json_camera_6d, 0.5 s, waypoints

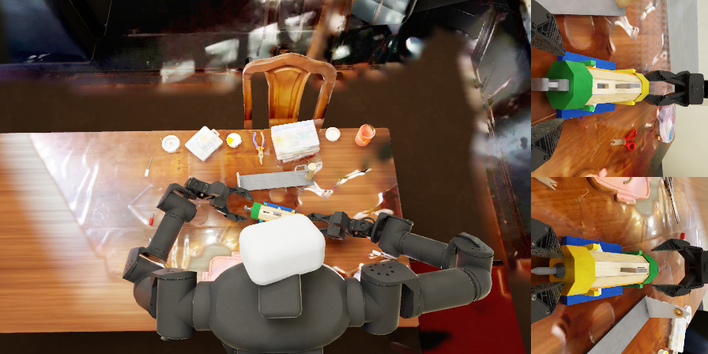R 156 183 1271, -79 -1 61, 25 -91 32, 27. L -60 129 1283, 84 38 39, -26 91 -33, 74. Camera 1325, 0 -33 -94
{"right": {"position": [0.156, 0.183, 1.271], "rotation": [-0.559, -0.406, -0.723, 0.254, -0.914, 0.317], "gripper": 0.027}, "left": {"position": [-0.060, 0.129, 1.283], "rotation": [0.477, -0.173, -0.862, -0.258, 0.910, -0.325], "gripper": 0.074}}

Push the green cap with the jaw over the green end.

{"right": {"position": [0.156, 0.183, 1.271], "rotation": [-0.558, -0.406, -0.724, 0.254, -0.914, 0.317], "gripper": 0.028}, "left": {"position": [-0.093, 0.113, 1.269], "rotation": [0.483, -0.167, -0.860, -0.254, 0.913, -0.320], "gripper": 0.075}}
